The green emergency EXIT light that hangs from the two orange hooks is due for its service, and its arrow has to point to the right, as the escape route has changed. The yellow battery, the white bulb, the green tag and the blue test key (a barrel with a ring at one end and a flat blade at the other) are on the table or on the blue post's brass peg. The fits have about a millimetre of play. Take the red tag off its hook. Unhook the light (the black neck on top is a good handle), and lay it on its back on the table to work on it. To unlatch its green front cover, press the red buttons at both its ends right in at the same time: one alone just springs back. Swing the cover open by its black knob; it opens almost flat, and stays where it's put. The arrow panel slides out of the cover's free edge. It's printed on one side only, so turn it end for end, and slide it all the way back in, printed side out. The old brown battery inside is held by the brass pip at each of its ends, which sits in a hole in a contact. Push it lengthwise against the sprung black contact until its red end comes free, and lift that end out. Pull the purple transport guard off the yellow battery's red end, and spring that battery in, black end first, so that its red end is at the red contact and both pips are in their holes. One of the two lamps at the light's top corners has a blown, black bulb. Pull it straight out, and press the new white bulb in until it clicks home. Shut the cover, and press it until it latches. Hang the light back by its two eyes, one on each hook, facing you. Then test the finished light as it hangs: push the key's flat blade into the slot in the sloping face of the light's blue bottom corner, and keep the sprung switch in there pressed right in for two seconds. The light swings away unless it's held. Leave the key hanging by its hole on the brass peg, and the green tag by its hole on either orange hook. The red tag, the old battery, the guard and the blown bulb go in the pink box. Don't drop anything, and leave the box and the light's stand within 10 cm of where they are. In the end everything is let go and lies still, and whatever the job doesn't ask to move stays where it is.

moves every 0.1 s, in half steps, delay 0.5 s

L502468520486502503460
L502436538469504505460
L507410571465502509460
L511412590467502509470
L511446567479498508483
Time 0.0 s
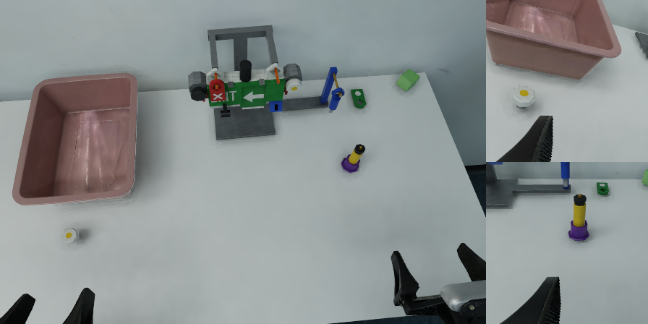C563 R574640281492535593600498509100 L431636264507536593596473503100

L514466562485496509495
L512474563489492509500
L517468576489494511500
L513474554493496505500
L519480556495496508500
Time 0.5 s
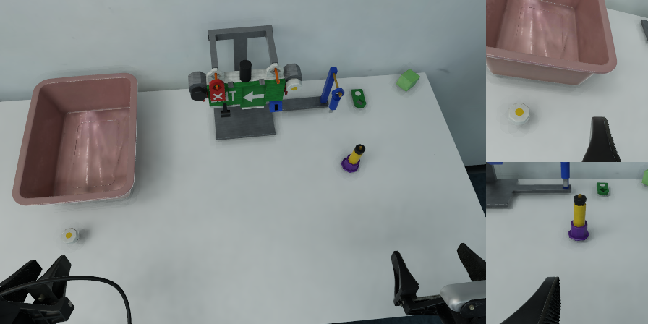C563 R574640281492535593600498509100 L433623275508553584597477505039

L524484563495496508500
L531480575497496510500
L521484554499496508500
L525488555499496506500
L532492561499496508500
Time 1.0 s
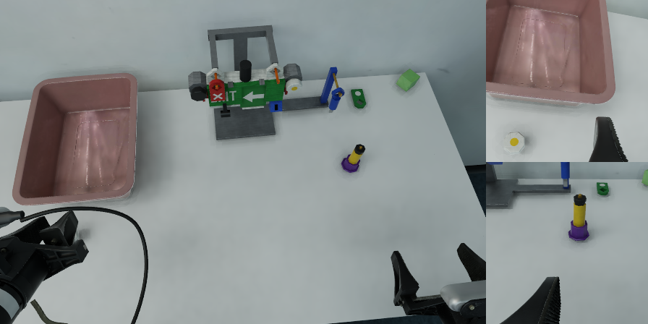C563 R574640281492535593600498509100 L436617287502560580598484510037

L541488572501496508500
L529490551501498506500
L531494551503498506500
L539496556505498509500
L550498567505496509500
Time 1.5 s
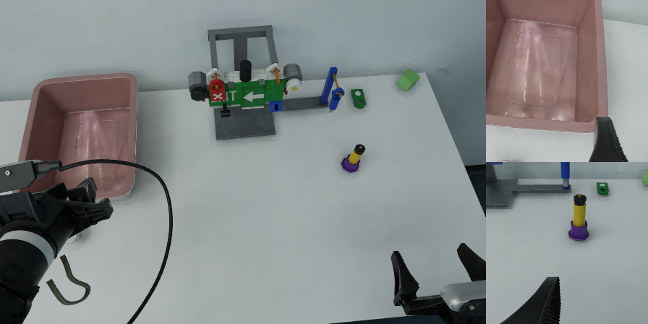C563 R574640281492535593600498509100 L441616300497562578599490512037

L535496548505498507500
L538498546506498505500
L545502549507498507500
L558504560509498507500
L542502542508498505500
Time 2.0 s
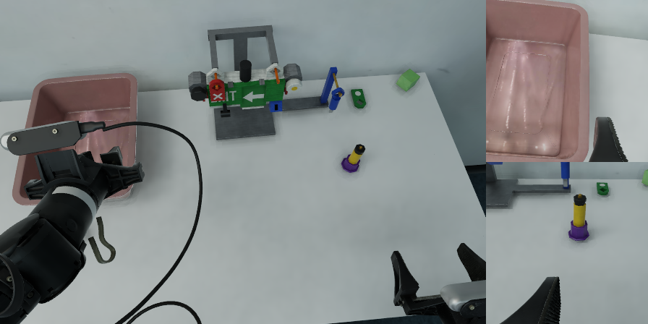C563 R574640281492535593600498509100 L449615312493561579599494513037

L544502541508498505500
L550504543510498505500
L563508553512500505500
L545504537508500503500
L547506533510500503500
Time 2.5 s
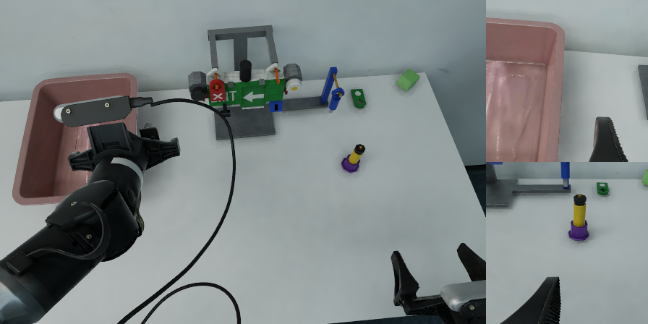C563 R574640281492535593600498509100 L459617323491557582599498512037

L555508536512500503500
L564510539514500503500
L549508529510500503500
L542506522510500503500
L536504518510498501500
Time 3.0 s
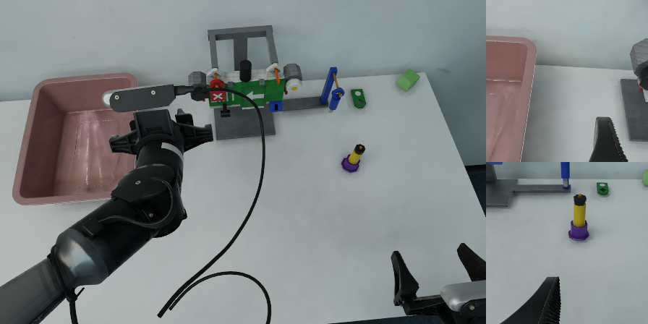C563 R574640281492535593600498509100 L469619332491553584599499511037

L534502518510498501500
L531502513508500501500
L525500513508500501500
L519498510506498501500
L517496508506498501500
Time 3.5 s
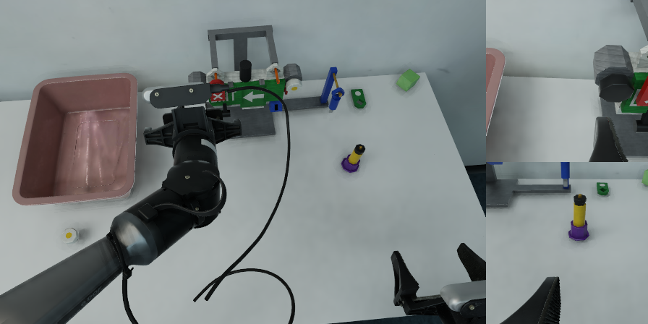C563 R574640281492535593600498509100 L480623338492548587600500509037

L515496508506498501500
L515496508506498501500
L515498508506498501500
L512496505
L506494503
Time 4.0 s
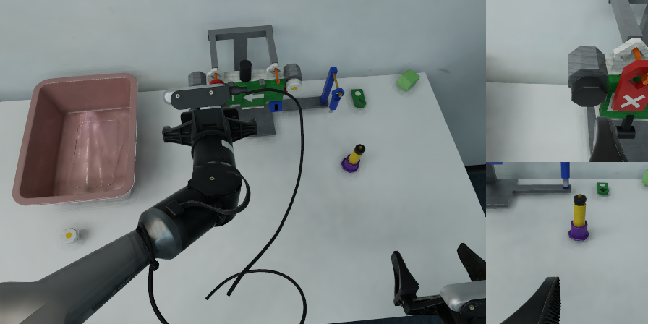C563 R574640281492535593600498509100 L486625340493545589600500508037

L502492500
L500490500
L500490500
L500490500
L500492500
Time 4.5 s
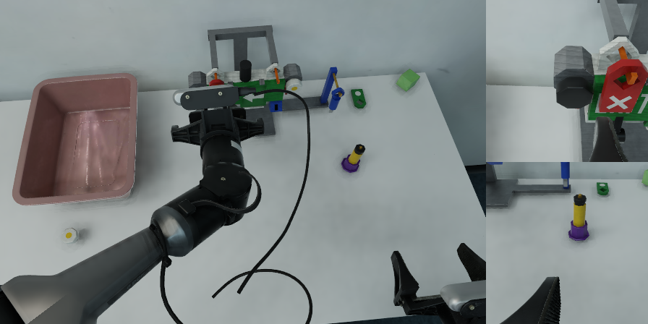C563 R574640281492535593600498509100 L489626341493544590600500508037

L500496502
hold
hold
hold
hold
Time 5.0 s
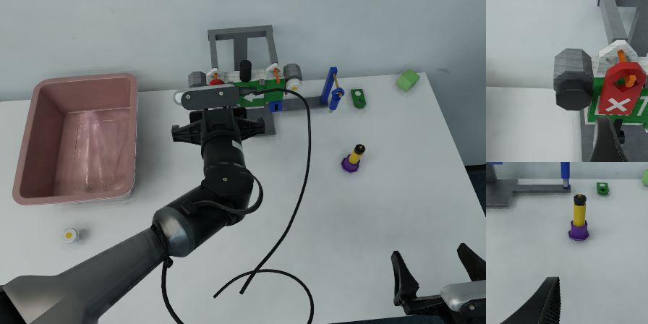C563 R574640281492535593600498509100 L489625341492543590600500509037

L496508524
L493514548
L492518556
L488518555
L491518545
L494516540
L495512526
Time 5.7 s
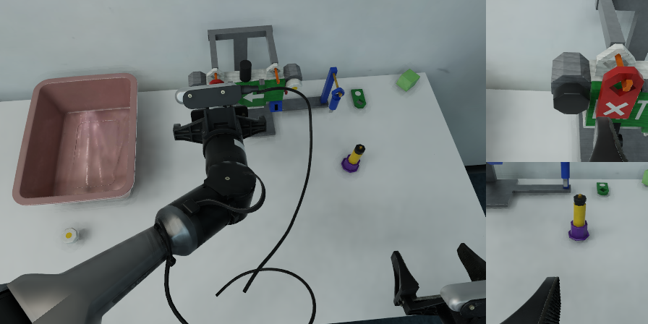C563 R574640281492535593600498509100 L489625343492542591600500509037

L497508514
L497504506
L498502504
L498502504
hold
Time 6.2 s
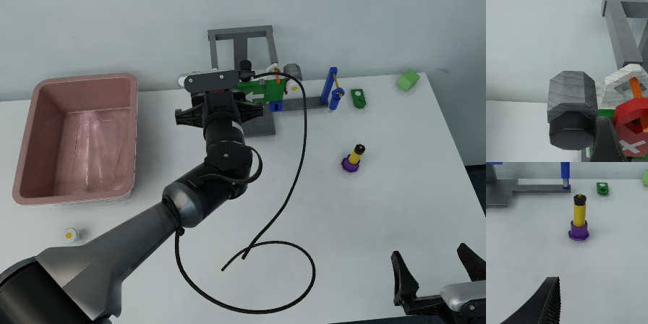C563 R574640281492535593600498509100 L488629352491541591600500510037

L498500502498500500482
L500500500498500500482
L500500500498500500491
L500500500500500500491
L500500500500500500492
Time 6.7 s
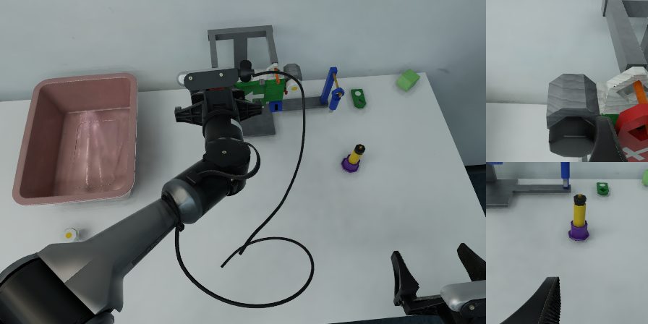C563 R574640281492535593600498509100 L488629353492542591600500509037

hold
L500490500
L500478500
L500480500
L498484498
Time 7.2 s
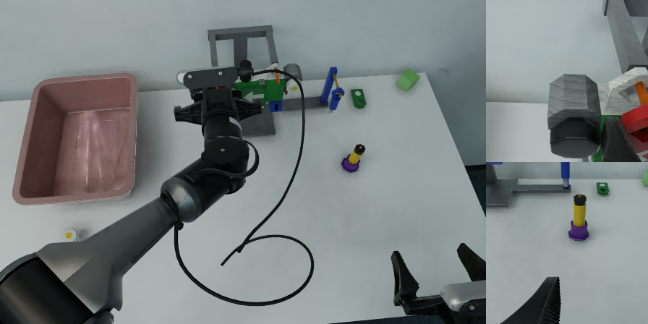C563 R574640281492535593600498509100 L488629354492543590600500509027

L496488498
L496488498
L499488494
L501488492
L501490490
L499492488
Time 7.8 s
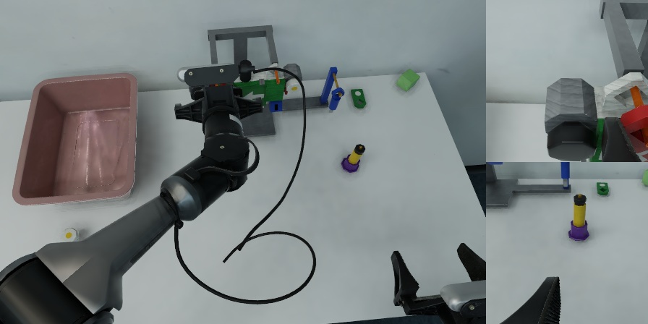C563 R574640281492535593600498509100 L488629354492543590600501508027

L497494488
L497496486
L500496484
L502496480
L502494478
L504492476
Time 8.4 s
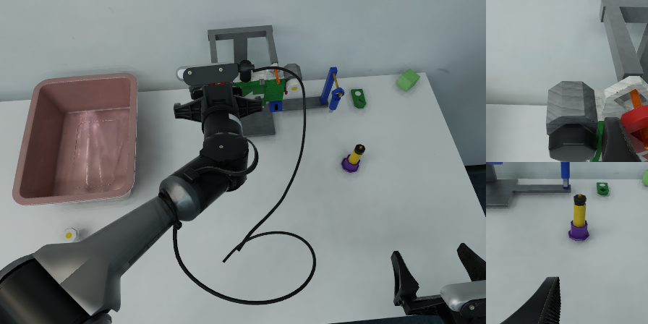C563 R574640281492535593600498509100 L488628353492543590600500508027

L504494478
L504494478
L502494478
L502494482
L501492488
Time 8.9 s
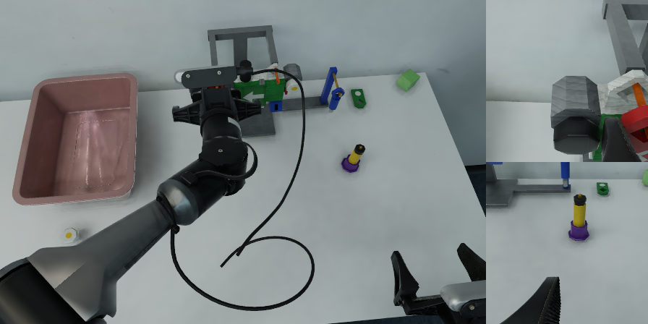C563 R574640281492535593600498509100 L488628351492543590600500509027

L501492492
L501492492
L499494492
L501494492
L501494494
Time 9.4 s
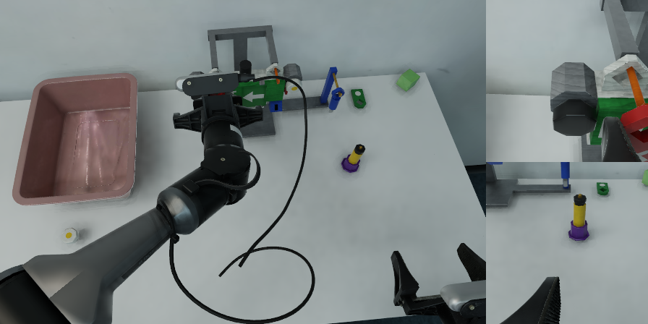C563 R574640281492535593600498509100 L488628349492544590600500509027

L500496496
hold
hold
hold
hold
R487474509504494502460 L502500478
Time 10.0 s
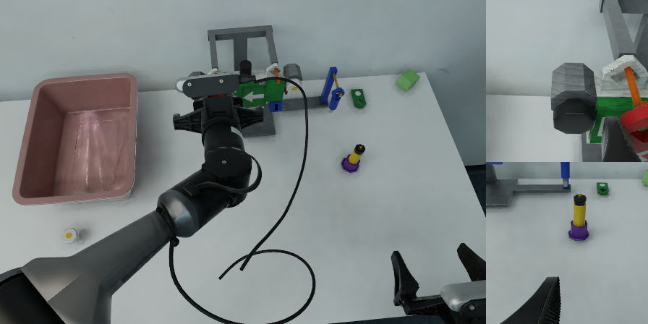C563 R574640281492535593600498509100 L488627348492543590600501509027

R472448517505488507460 L502498456
R461424526509484509460 L504498442
R468432523511486507479 L505496454
R469434527511488507492 L478506476492498503490
R467432533511488507500 L453518491483496506490
R462422538511486509500 L434528497475494508490
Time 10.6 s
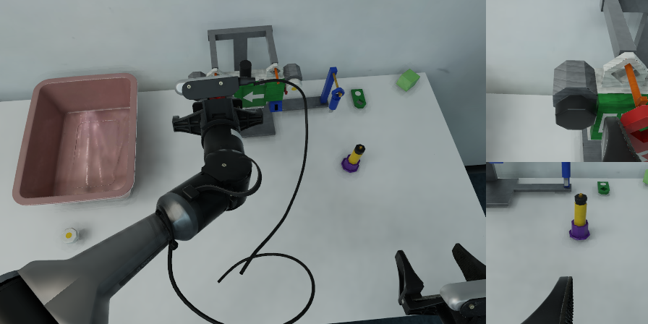C563 R573639281491535593599498510075 L488627346492543590600501509027

R471436529511490507500 L444528500477496506490
R471438533511492507500 L439530508478498502490
R468438539509492507500 L432532515476500502490
R461428546511490509500 L422534520472500499490
R470440537509494507500 L438526516476500500490
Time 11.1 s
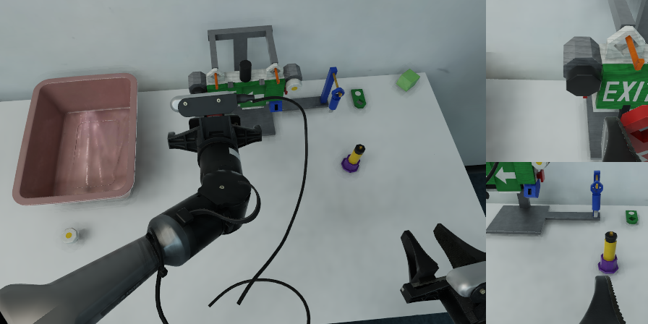C563 R565626286479530593598503521045 L486627338490546588600503509027

R470446541509496507500 L442522516480504496490
R467446549509496507500 L438518520482506494490
R460440556511496509500 L431518523481508492490
R469448545509498507500 L442516518485506492490
R467454547509498507500 L442512518489506491490
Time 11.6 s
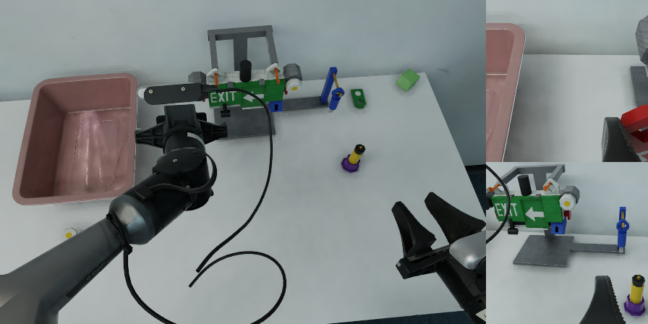C563 R558614294471523593596507528045 L471633340485560579599509512027

R462456555509500507500 L438506522495506489490
R457452564509500507500 L431506525495510487490
R469460551509502507500 L440506520497506490490
R469468553508502505500 L438508518499506492490
R462474559508502505500 L432508517503504492490
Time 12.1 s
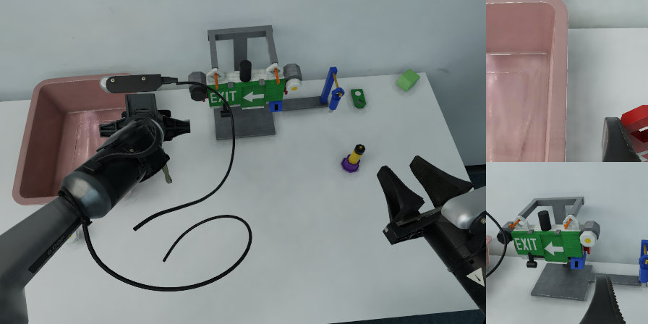C563 R551605303466518592594511533045 L456638342486571569599509510027

R455472568508504505500 L426508519505506492490
R465476553508504505500 L436504516505502492490
R462484555506506505500 L436502516507500493490
R458490558506506503500 L430504517509498495490
R451490565508506503500 L420504520512498497490
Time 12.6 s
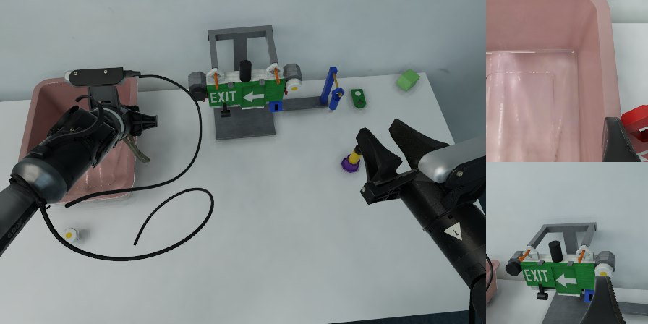C563 R543598313464513592593514534045 L442640345492575566600505506027

R463492553506506503500 L430504517510496497490
R459500552506508501500 L441520524510496497490
R454510554504510498500 L451538531508496499490
R448518561504512498500 L450552535508496499490
R461514546504510498500 L459542528506496499490
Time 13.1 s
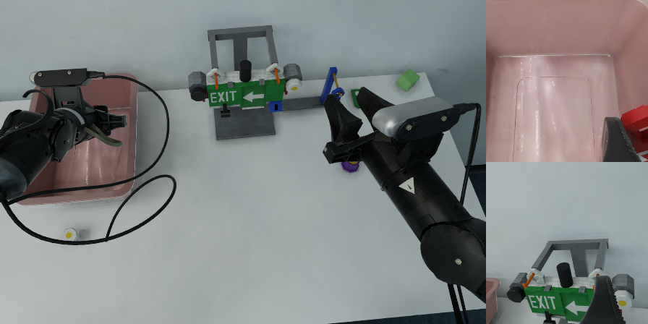C563 R534597326466511593593516532045 L428642346495575566600502506027

R462520542504510498500 L471544533508496499490
R456526542504510496500 L482550538508496499490
R449534547505512494500 L485560545506498499490
R462526536504510496500 L486544539506498499490
R463532530505512494500 L486542541508498501490
